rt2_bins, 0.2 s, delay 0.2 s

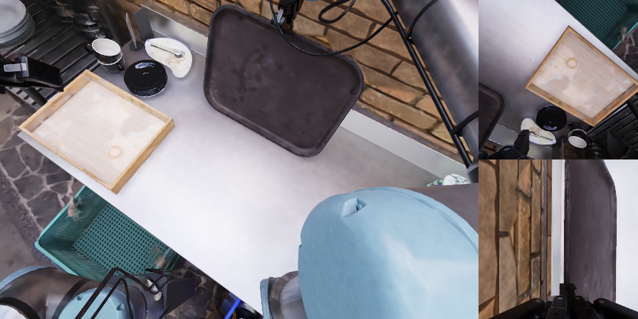R 609 -158 347, 20 -15 -97, -78 57 -25, 3. L 378 326 422, 48 2 -88, -2 100 1, 88. Camera 76 7 762, 41 -6 -91, -6 -100 3

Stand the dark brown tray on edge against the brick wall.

0 138 121 130 125 123 128 255 128 128 128 128 128 128 0
